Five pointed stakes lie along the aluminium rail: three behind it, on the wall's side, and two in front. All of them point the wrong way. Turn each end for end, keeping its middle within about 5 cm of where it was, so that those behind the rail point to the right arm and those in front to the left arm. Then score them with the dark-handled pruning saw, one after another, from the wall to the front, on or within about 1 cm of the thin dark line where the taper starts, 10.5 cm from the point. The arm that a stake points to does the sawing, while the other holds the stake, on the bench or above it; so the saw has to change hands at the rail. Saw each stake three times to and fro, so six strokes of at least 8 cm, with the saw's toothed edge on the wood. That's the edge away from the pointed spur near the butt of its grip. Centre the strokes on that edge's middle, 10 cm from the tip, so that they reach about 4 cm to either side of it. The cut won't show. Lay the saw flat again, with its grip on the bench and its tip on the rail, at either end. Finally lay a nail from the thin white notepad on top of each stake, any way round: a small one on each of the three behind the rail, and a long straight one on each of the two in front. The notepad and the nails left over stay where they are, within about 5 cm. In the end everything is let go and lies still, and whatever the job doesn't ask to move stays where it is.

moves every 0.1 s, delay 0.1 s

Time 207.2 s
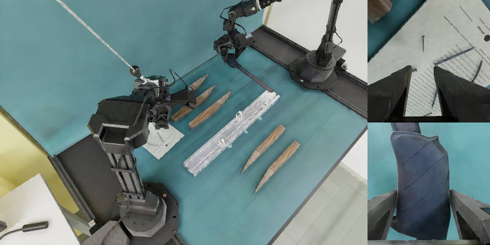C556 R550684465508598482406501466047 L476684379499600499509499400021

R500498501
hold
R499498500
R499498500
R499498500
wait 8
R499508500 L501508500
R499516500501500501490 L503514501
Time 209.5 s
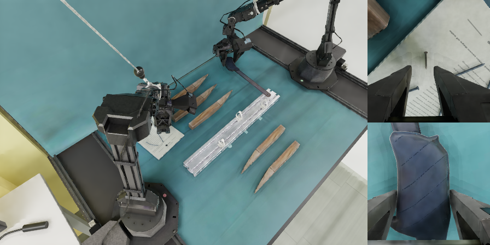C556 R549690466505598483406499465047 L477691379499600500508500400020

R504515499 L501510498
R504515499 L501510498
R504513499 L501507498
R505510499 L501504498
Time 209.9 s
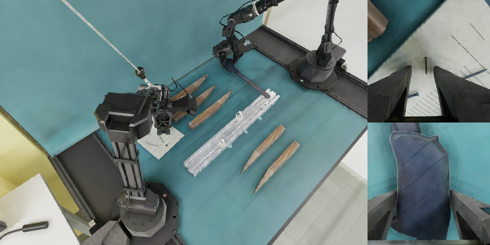C556 R549693466505598483406499465047 L477694379499600500508500400020

R505509499 L501503498
R505508498 L501503498
R504508498 L501503498
R504508499 L501503498
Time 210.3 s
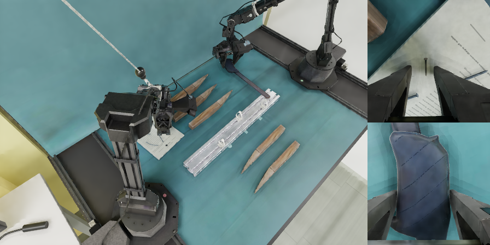C556 R549693466505598483406499465047 L477694379499600500508500400020

R503506499 L501503498
R503504499 L501502499
R502502499 L501502499
L501502499
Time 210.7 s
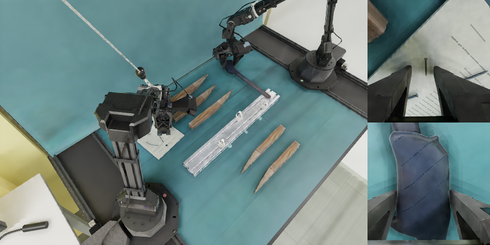C556 R550695466507598482406500465047 L477694379499600500508500400020

L501502499
L501502499
L501502499
L501502499
L501502499
L501502499
R500501500500500500519 L501502499499501500479
R500501500500500500519 L501502499499501500479
R500501499500500500516 L501502498499501501491
L501500499
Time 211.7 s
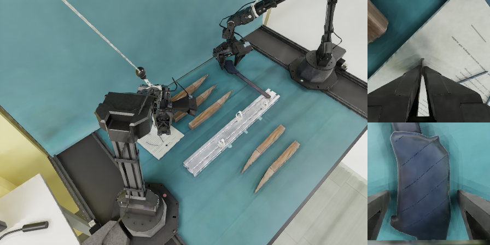C556 R550695466507598482406500465063 L477694380499600500508500400000

hold
hold
hold
R500493500 L501489499
R500485500 L501478499
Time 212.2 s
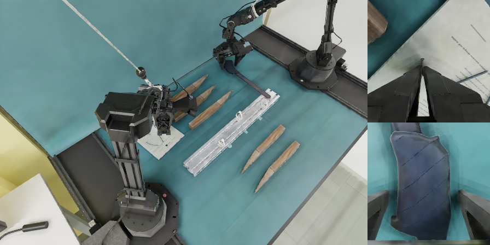C556 R550695466507598482406500465064 L477694379498600499508499400000

R500472500 L501469501
R497460501 L500463506
R494463501501500503500 L500473508503499499500
R493471502501500503500 L500484507503499499500
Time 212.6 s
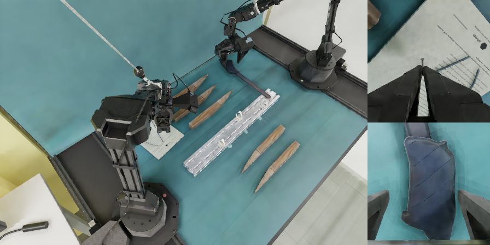C556 R552689465510598481407503465064 L477687377498600496507496400000

R493479502501500503500 L500490507503500499500
R492480502501501504500 L499491508503500499500
R491480502501501504500 L499492508503500499500
R492482502501501504500 L499492508503499500500
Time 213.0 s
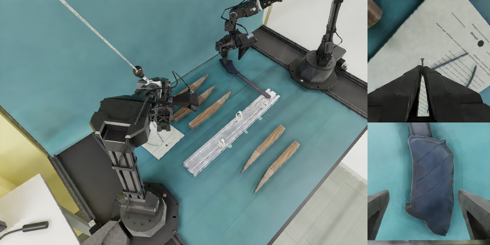C556 R552684465510598481407503464064 L478685377498600496507496400000

R492484501501501504500 L499494506
R492487501501501503500 L500496504
R492488501501500503500 L500498502
R492488502501500504500
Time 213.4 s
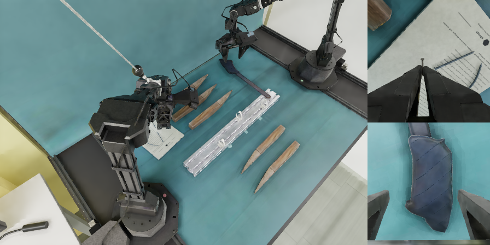C556 R552683465510598481406503465064 L478684379498600498507498400000

R492489502501500504500
R494492501
R496495501
R498498500
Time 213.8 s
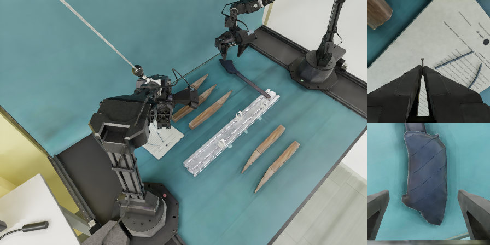C556 R551681466508598482406501465064 L478684379498600498508498400000

hold
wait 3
R504496495 L502499506500498500500
R508493491 L505497512499496500500
R512491486496502500500 L511494522498492500500
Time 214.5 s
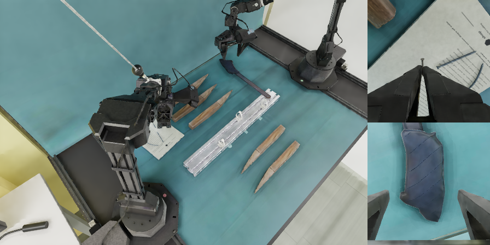C556 R550679465506598482406499465064 L478683380498600499510499400000

R515491482493503499500 L515492530497489500500
R514493485493504499500 L516493528498490500500
R511496487491505499500 L517493529498490500500
R509497489488507500500 L518492532498489501500
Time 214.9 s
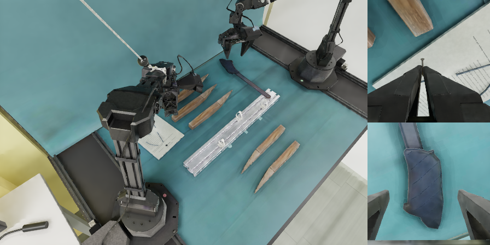C556 R553675460503597476405495468064 L482680390498600497523498403000

R507498491487507500500 L518491531498489501500
R506498494487508501500 L518490532499488501500
R506498492486508501500 L518490534499487500500
R506498492487507501500 L516491532500488500500
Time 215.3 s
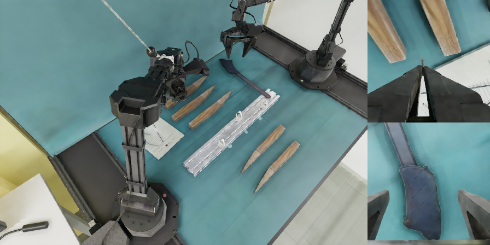C556 R553672457498593463403489477064 L487676402497600495539496408000

R506497492487508501500 L517490532501488500500
R506497491486509501500 L519489534501487500500
R505498492487508501500 L518489530501489500500
R505497491485509502500 L518491531502488500500
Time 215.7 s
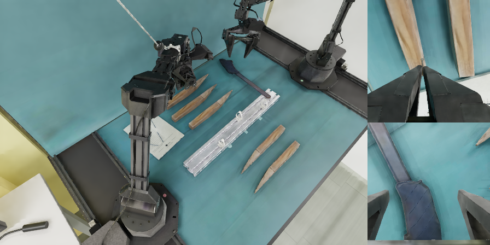C556 R554670455491586450402483488064 L493673413497600495554497416000

R505496489483510502500 L519492534503487500500
R505498492487507501500 L514493525502491499500
R505497492487508501500 L510502516502495499500
R505496490484510502500 L507510511502496500500
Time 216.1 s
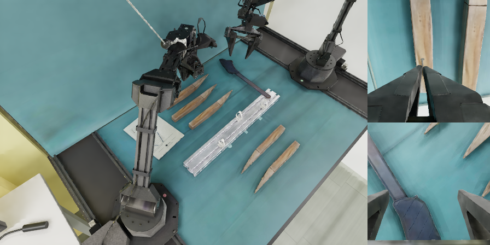C556 R554667452482577439402478500064 L497672423498600497565499424000

R505494489481512502500 L505512507
R504493489480513502500 L505510504
R504493488481513502500 L503505502
R504493488481513503500 L502503500
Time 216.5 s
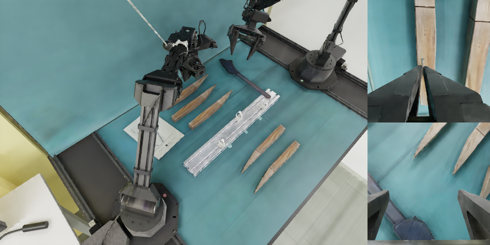C556 R554664449471563428405475517064 L499675426498600498568500426000

R504493488481513503500 L501502499
R504494489482513502500 L501502499
R503496492487510501500
R504498493489508501500
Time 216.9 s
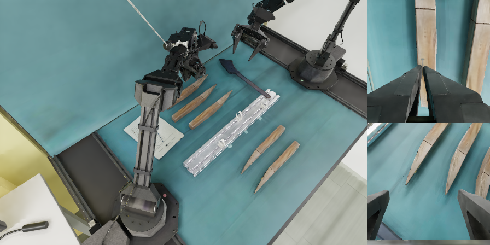C556 R555660445457547422410475535064 L499676426498600499568500426000

R503498494489508501500
R504498493488508501500
R504500495490507500500
R503500495492506500500
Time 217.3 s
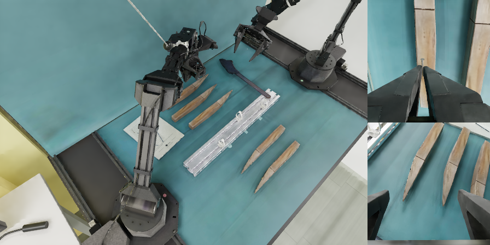C556 R555658443449537422414477545064 L499676426498600499567500426000

R503500496493505500500
R504502497494503499500
R504504498496502498500
R503504499497501498500
